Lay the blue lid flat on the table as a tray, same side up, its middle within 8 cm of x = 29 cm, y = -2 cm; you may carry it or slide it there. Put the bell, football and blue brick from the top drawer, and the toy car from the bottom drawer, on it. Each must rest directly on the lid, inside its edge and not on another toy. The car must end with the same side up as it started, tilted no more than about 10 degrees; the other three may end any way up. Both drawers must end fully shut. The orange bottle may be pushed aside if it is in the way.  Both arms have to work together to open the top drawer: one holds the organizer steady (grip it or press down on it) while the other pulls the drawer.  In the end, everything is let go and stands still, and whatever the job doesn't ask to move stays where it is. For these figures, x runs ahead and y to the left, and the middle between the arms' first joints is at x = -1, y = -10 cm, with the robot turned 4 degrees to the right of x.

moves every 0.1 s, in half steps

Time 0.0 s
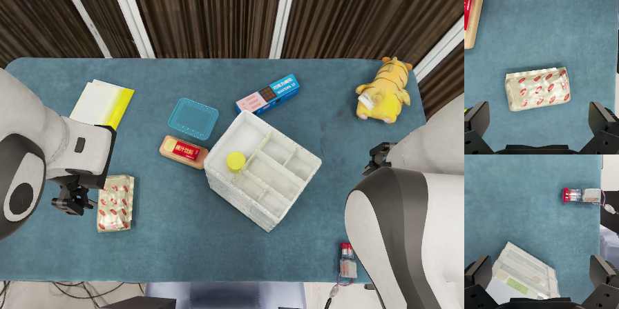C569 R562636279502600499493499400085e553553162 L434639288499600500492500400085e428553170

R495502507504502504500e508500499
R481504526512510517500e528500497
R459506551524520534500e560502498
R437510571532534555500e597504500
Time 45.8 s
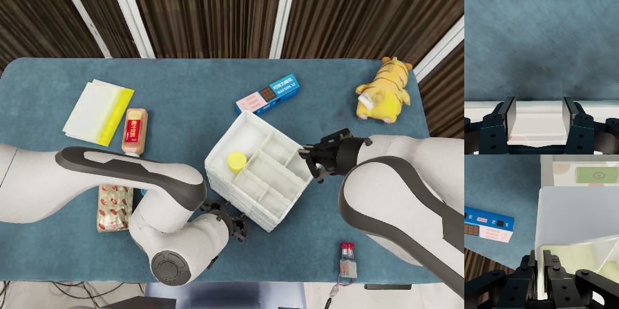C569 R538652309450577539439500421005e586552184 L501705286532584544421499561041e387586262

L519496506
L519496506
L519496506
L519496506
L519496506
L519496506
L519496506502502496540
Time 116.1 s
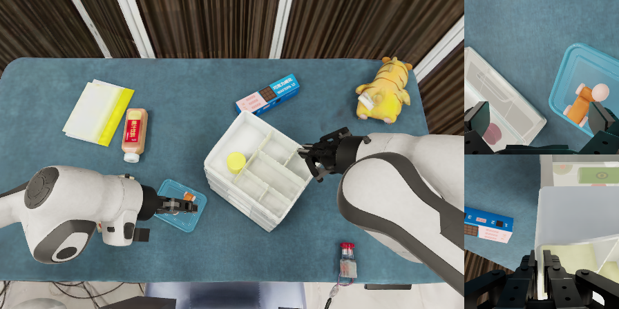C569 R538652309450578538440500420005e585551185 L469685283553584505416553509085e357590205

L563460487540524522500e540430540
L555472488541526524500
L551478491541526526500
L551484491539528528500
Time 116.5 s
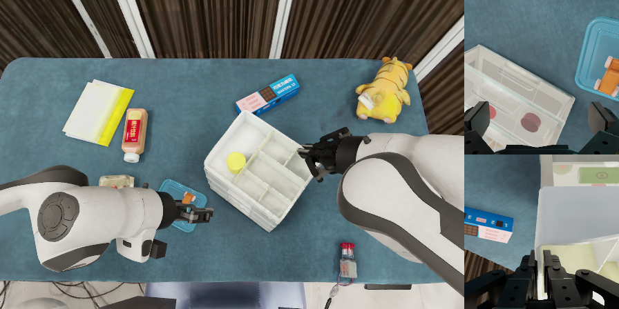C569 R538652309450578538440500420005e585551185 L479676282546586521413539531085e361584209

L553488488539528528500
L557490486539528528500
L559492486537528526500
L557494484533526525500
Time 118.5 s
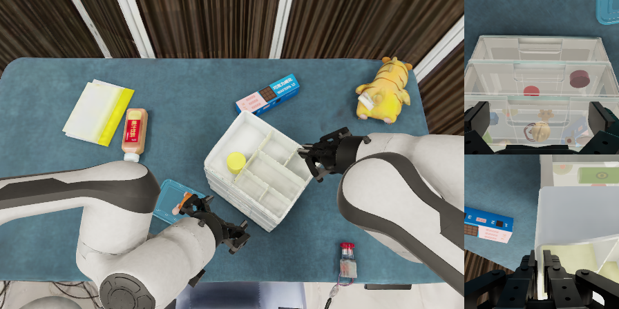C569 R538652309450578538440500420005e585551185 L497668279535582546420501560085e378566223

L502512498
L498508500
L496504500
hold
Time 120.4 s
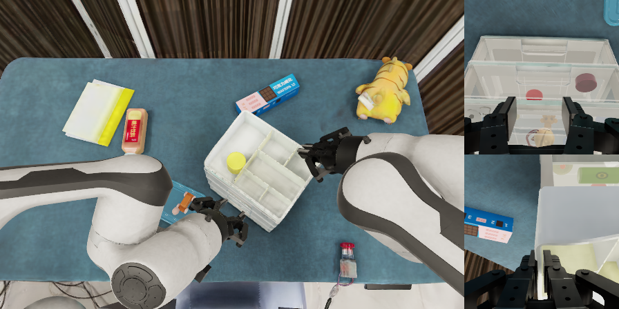C569 R538652309450578538440500420005e585551185 L500671281535583544419503559041e382564229

L508522519504502504500
L506520521505502506500
L506520521505502506500
L509520525505502506500
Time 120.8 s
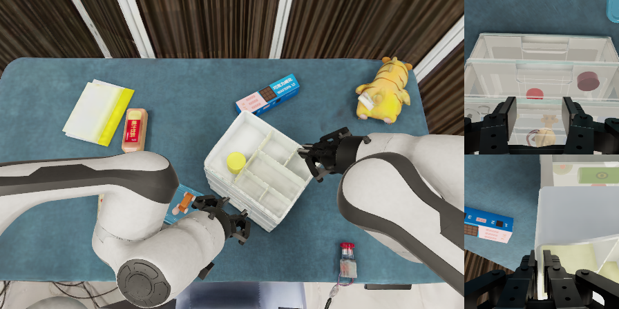C569 R538652309450578538440500420005e585551185 L501672282535583544419502559041e385563230

L511520527504502504500
L511518527502502504500
L511518527502504504500e560470518
L511518527505504506500e564468515
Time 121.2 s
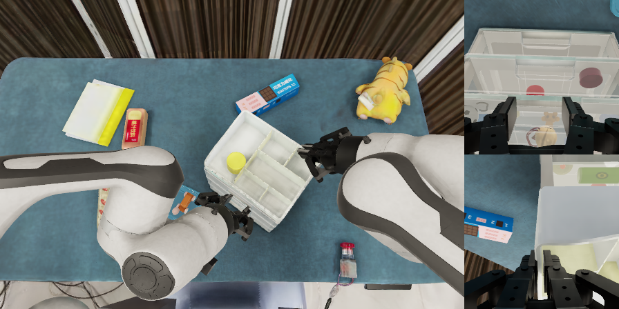C569 R538652309450578538440500420005e585551185 L502672284536582544419503559041e387562233

L511518527505502506500
L506518523505502506500
L506518519505502506500
L502516516505502506500
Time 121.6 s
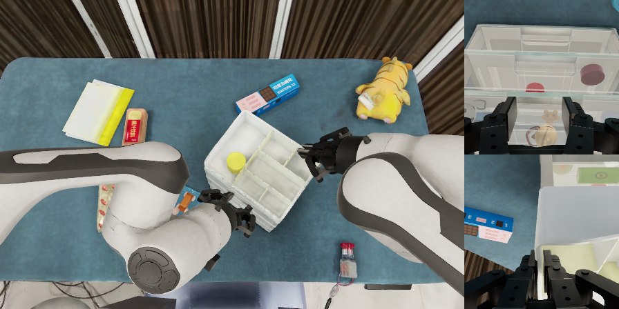C569 R538652309450578538440500420005e585551185 L504673285535583544419503559041e391561234

L499516514505502506500
L499514514504502504500
L499514514504502504500
L499512512502502504500
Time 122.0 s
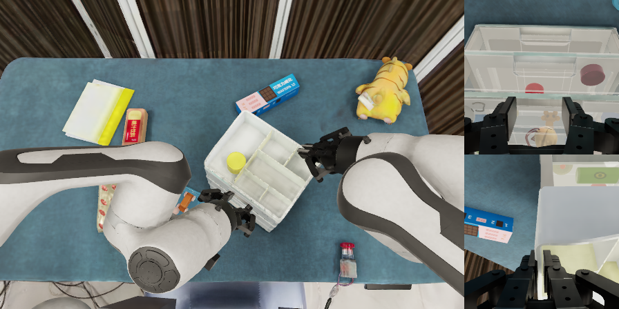C569 R538652309450578538440500420005e585551185 L504673286535582544420502559041e392560234

L499510512
L499506510
L499502510
L499500510
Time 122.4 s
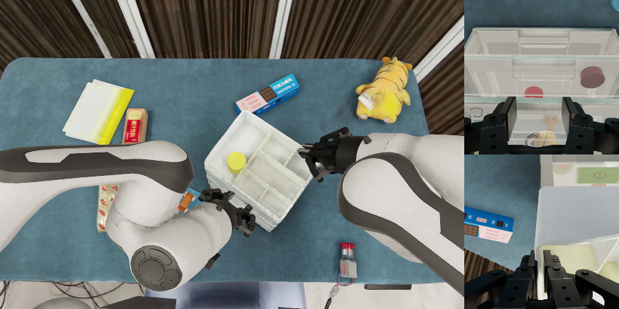C569 R538652309450578538440500420005e585551185 L504675286535583544420501560041e394559235

L499500510
L499498510
L499498510
L499498510
L497498510
L497498510
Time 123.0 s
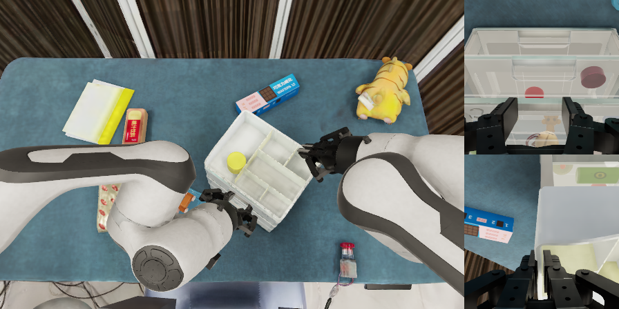C569 R538652309450578538440500420005e585551185 L504675286535583544420501561041e395558235

L497498510
L497498510
L497496510
L497496508
L497496508
L497496508
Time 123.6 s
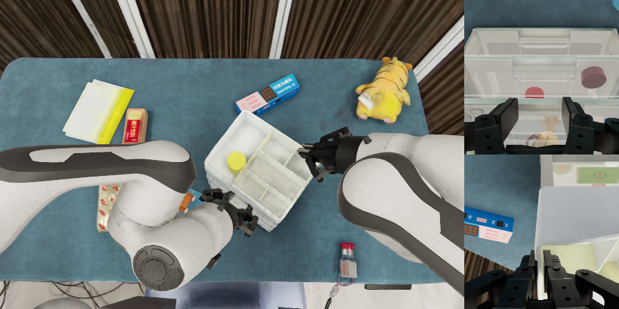C569 R538652309450578538440500420005e585551185 L504675286535583544420501561041e395558235

L497496508502498502523
L497496508502498502523
L497496508502498500521
R500502496 L500494504502502500512
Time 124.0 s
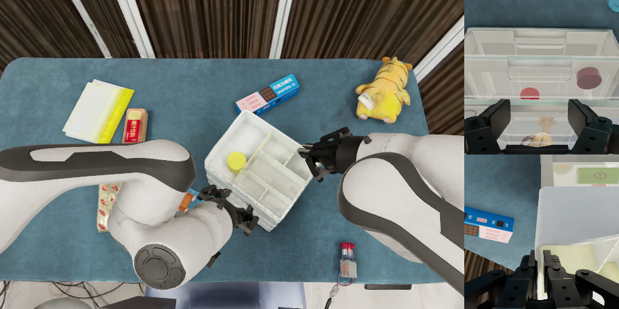C569 R538652309450578538440500420005e585551185 L503675287533583545420500560054e396558235

R500502496 L502492500502502498509
R500502496 L502492500502502498509
R500502496 L502492500502502498509
R500502496 L502492500502502498509
R500502496 L502492500502502498509
R500502496 L502494500502502498509
R500502496 L502494500502500498509
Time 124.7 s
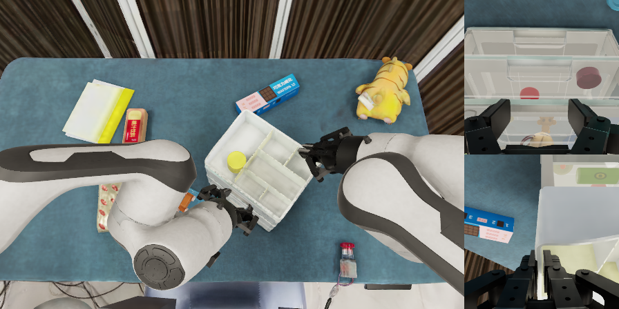C569 R538652309450578538440500420005e585551185 L503675287533583545420500560054e396558235

R500502496 L504494500500500498509
R498502496 L504494498500500498509
R498502496 L504494498500500498509
R498502496 L504494498500500498509
R498502496 L504494500500500498509
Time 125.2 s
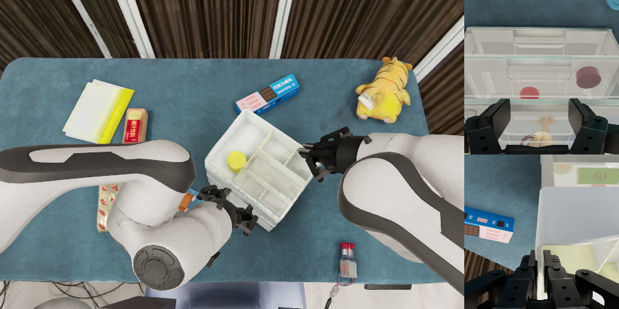C569 R538652309450578538440500420005e585551185 L503675287533583546420499560053e396558235

R498502496 L504494500500500498510
R498502496 L504496500500500498510
R498502496 L504496500500500498510
R498502496 L504496500500500498510
R498502496 L502496500500500500510
R498502496 L502496500500500500510
